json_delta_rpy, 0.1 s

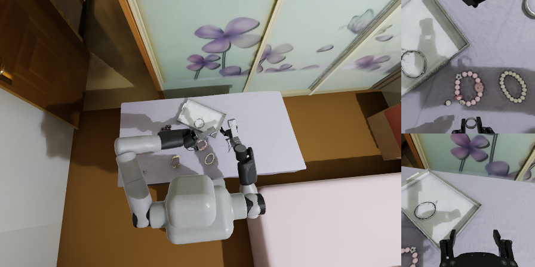R 460 -226 132, 80 9 -60, 13 -99 3, 70. L 368 -4 79, 10 -6 -99, -91 -41 -7, 21. Camera 44 -22 1285, 32 -2 -95, -9 -100 -1

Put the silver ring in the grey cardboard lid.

{"left": {"position": {"x": 13.5, "y": -2.8, "z": -0.4}, "rotation": {"roll": -0.3, "pitch": -0.5, "yaw": 0.4}, "grip": 0.00}}
